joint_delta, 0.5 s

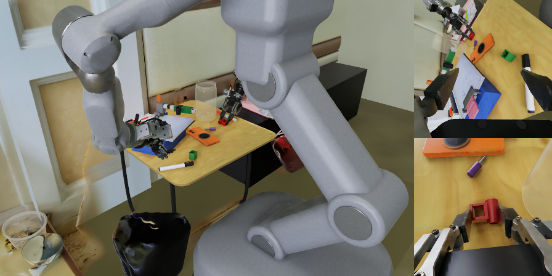R joints -23 44 -52 49 26 25 -47, 406 -247 14, 2 64 -76, 100 -2 1, 42. L joints 38 -23 53 -85 45 -40 -27, 268 175 140, 21 -88 -43, -57 24 -78, 88. Camera -568 827 713, 62 -62 -48, -70 -71 0

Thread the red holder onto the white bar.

R507403499664415489584458 L500500500500500500500501
